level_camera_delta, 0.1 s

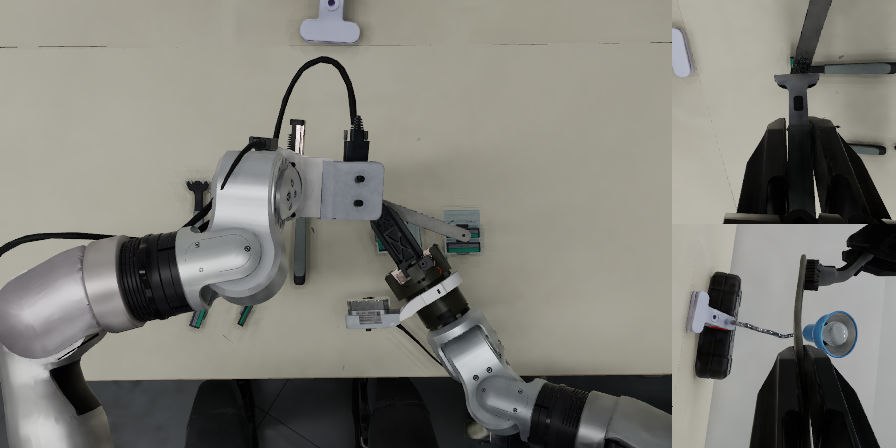R 37 720 154, -55 -9 83, -14 -97 -19, 5. L -44 680 172, 12 96 27, -7 28 -96, 12. Camera 852, 0 98 19, 100 0 0

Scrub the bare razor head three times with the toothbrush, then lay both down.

R500496514501500501495 L501500498499501500488
